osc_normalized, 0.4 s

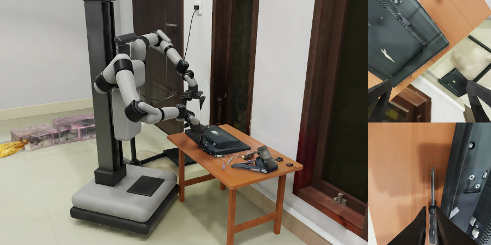R 380 62 40, 16 21 -96, 58 77 27, 11. L 270 270 173, 0 3 -100, -100 -3 0, 89. Camera 922 -1651 816, -32 88 -34, 94 35 0

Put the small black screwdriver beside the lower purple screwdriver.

[0.013, 0.027, -0.062, 0.000, -0.005, 0.020, 0.74, 0.000, 0.000, 0.000, 0.000, 0.000, 0.000, -0.98]
